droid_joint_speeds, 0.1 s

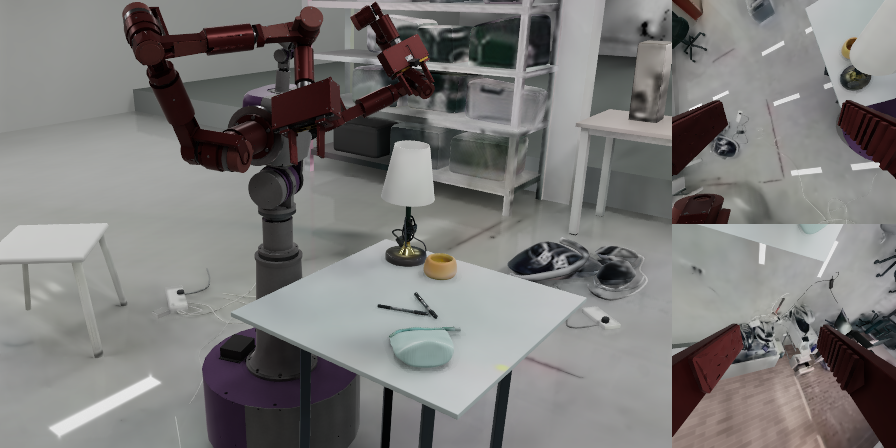R joints 92 56 -49 -105 117 104 -44, 334 -515 482, 25 -53 -81, 94 -7 33, 64. L joints -33 45 -46 -116 -107 127 -38, 362 396 514, 55 -4 -84, -54 -78 -32, 92. Base. Camera 915 -1848 848, -34 88 -34, 93 36 0

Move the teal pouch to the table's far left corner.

[-0.90, 0.59, 0.05, 0.11, -0.48, -0.15, -0.88, 0.32, 0.00, 0.00, 0.00, 0.00, 0.00, 0.00, 0.00, 0.00, 0.000, 0.000, 0.00]
